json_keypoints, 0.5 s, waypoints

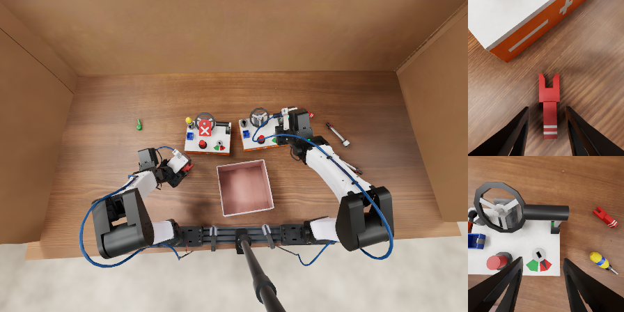R 389 -171 121, 60 8 -79, 14 -99 1, 50. L 259 243 15, 35 -37 -86, -70 -72 3, 43. Camera 31 33 899, 31 -1 -95, -2 -100 0
{"right": {"points": [317.0, -180.4, 216.8, 384.3, -136.4, 121.1, 394.2, -205.5, 121.8]}, "left": {"points": [216.4, 287.5, 117.6, 236.7, 219.9, 15.5, 280.8, 265.4, 13.8]}}

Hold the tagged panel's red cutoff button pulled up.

{"right": {"points": [316.9, -180.4, 216.7, 384.1, -136.3, 121.0, 394.1, -205.9, 121.7]}, "left": {"points": [216.4, 302.6, 143.4, 245.4, 235.6, 42.9, 289.4, 282.6, 44.8]}}
